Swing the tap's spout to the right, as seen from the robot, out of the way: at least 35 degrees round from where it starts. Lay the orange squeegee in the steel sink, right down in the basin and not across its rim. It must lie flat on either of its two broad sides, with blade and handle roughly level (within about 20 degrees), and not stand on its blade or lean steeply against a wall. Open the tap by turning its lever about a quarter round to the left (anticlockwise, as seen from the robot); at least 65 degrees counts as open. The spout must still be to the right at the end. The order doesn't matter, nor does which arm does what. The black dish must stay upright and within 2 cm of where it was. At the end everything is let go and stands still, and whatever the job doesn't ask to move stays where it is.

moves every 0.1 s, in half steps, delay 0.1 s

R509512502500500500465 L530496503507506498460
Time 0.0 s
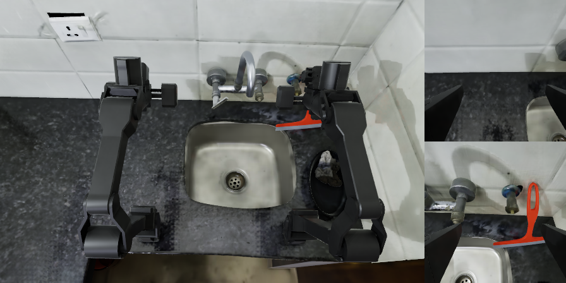C562 R574650370501565576600499500087 L461651370501565576600500499087

R517526505503500500466 L561492507514514497460
R527542509504500501481 L597490510522522493470
R534552510506498500500 L617486512529526492492
R540560513506498500500 L629484513531528490508
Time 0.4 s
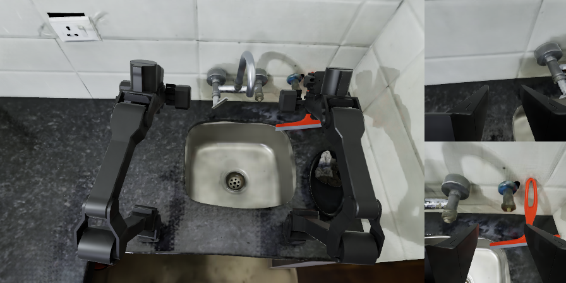C562 R578657371501563577600499499051 L475650372511557582599498488038

R543564512506498500500 L631482512531528490500
R544566514506498500500 L629482513531528490500
R544568514506498500500 L629486513531528490500
R544568514506498500500 L625486512529528492500
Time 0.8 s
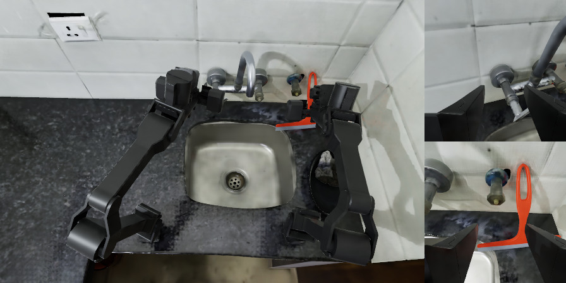C562 R587670373500560580600500500051 L501647375531536588595497468042

R544566514506498500500 L622486509528526493500
R543566515506498500500 L601488506521518495500
R542566514506498500500 L582494500514512497500
R537556510506498500500 L569496499507504498500
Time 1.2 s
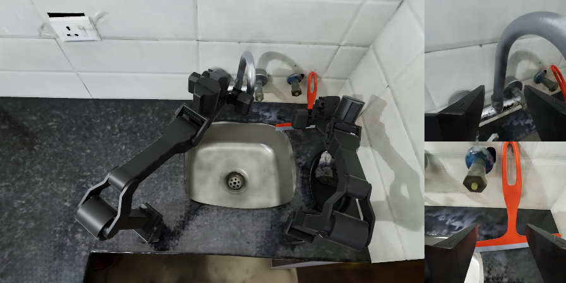C562 R596683375499557582600501501051 L524645376546520587588499453042

R530548509 L569498496
R523532508504498498500 L567498507
R516526506 L564498519
R507512504 L563496529
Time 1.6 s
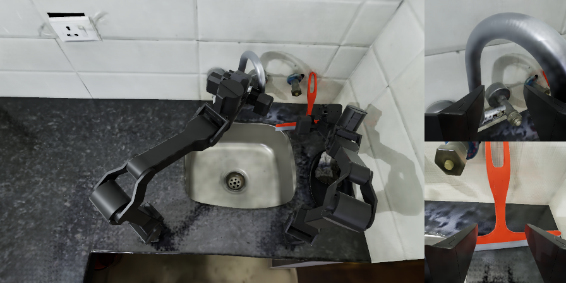C562 R602693377498555584600501502051 L538645378546518587588501453042

R501504501 L558498537
L550498538
L540500537
L523500519
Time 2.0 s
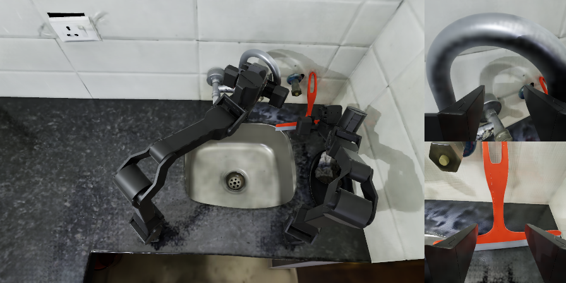C562 R602693377498555584600501502051 L547645385546518587588501453042

L509500505
hold
L504498498
hold
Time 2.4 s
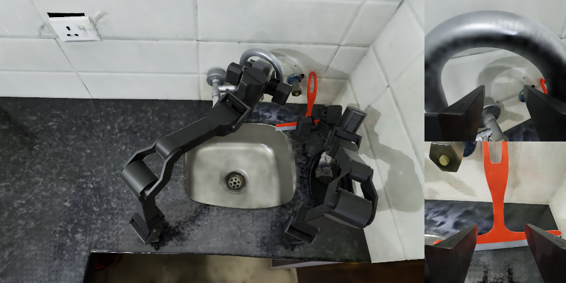C562 R602693377498555584600500502051 L549645387546518587589501454041

L504502498
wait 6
R498512520501498501500 L467504489499500504500
R499526540503496500500 L433512479499500507500
R496532551503494500500 L407546468497498527500
R496534551503494500500 L394576467496496545500
R498530547503494500500 L400598464494496557500
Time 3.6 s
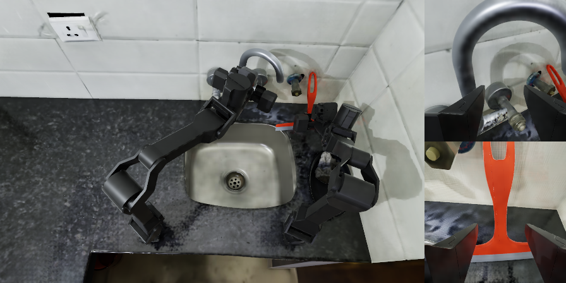C562 R601699384495554584600500506051 L536651381544525586587510452041

R499528543503494500500 L407602468494494560500
R498516526 L431580474496494548500
R500506508 L446560482497496535500
L471526493501498517500
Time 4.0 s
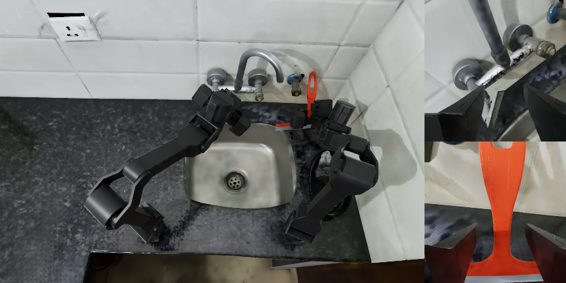C562 R601703391493552585600500509051 L520669374531542585579539452041

L487506499
L497496503
L496498502
L494496503
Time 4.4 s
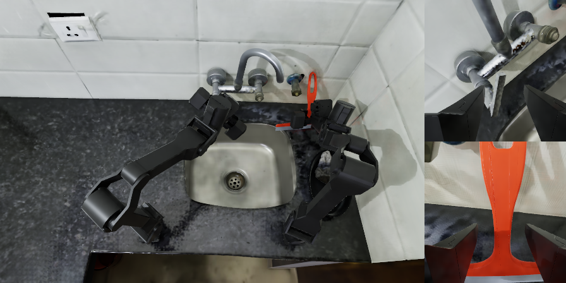C562 R601703391493552585600500509051 L518671374529544585576543452041

L496498502
L496498502
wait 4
R500500500500500500492 L508510524
R500500500499500499492 L513518548500498497500
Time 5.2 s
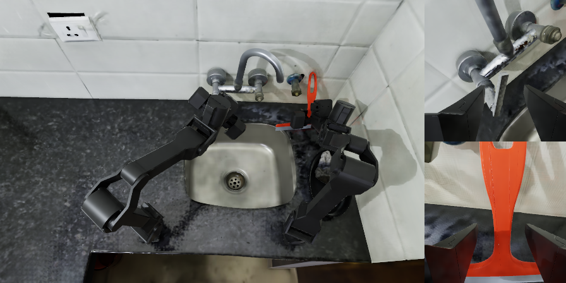C562 R601703391492552585600500509045 L517671375528543586577543453041

R500500500499500499485 L505516556500494492500
R500500500500500500485 L496510551497492486500
R500498500501500499485 L474498534492484471500
R500500500500500500488 L460490517487478458500
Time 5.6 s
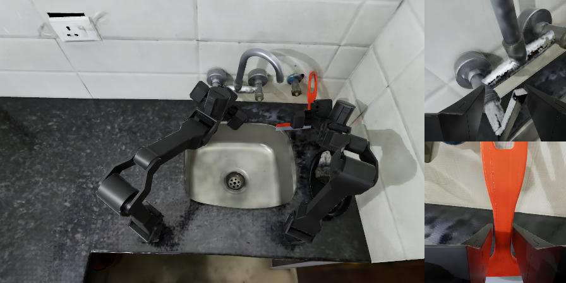C562 R601703391493553585600500509021 L517674384527543586582536456041

R499476483500502500486 L459492506485476451500
R494448468500504500490 L463498501484476450500
R476432440492502500490 L470508497484476450500
R461430421484500499494 L473510497484476450500
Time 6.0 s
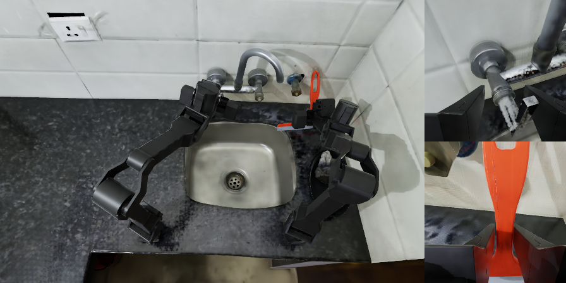C562 R600696386494553585600500507015 L510673385526543587595503470041

R441444407474500498494 L474512495484476450500
R430456402467502500494 L473512497484476450500
R410488409457502499490 L477518495484476453500
R399516418453504498490 L481520496485476454500
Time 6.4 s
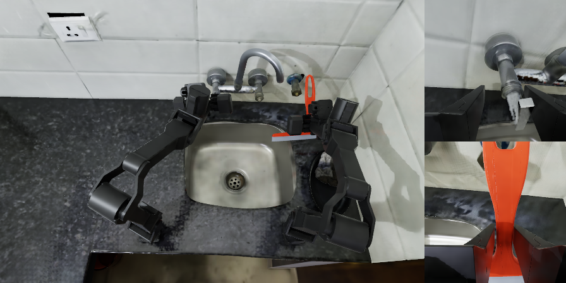C562 R588686369494568573600500507015 L505675385525543587594467490041

R394538426449504496490 L486514498489482465500
R393542431448506498490 L490512499491488475500
R391544432449506499490 L489488468495494487500
R394544432450506498490 L485468437
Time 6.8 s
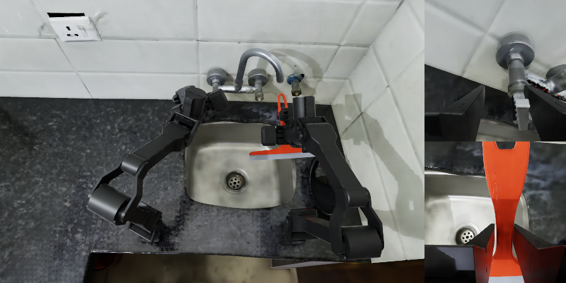C562 R566692354498590545600500505015 L502676383524544587585447504041

R397544432450504498490 L465458408
R397542435450504498490 L448456394
R420534451460504499490 L450468413
R443524464473502500490 L461480436
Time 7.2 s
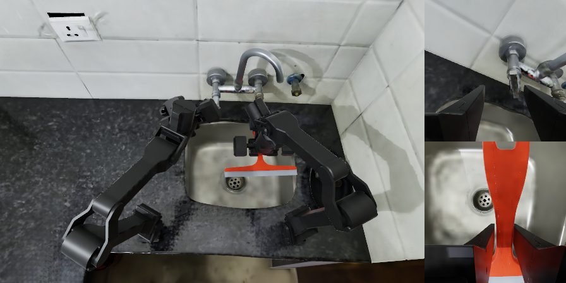C562 R546700341501599513600499501015 L495668366523544587584446504041

R474510484487502499490 L479492470
R491502495 L493498490
hold
hold
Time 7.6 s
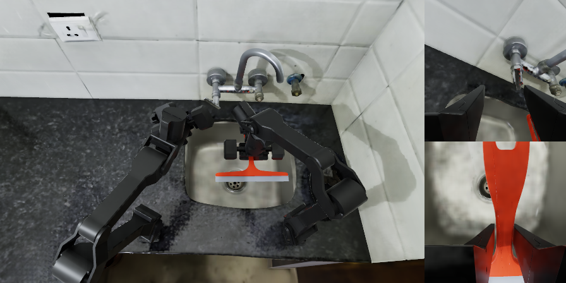C562 R541702337502600504600498500015 L491666360523544587584446505041

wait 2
R500532500
R499564501
R500604497
R499622499
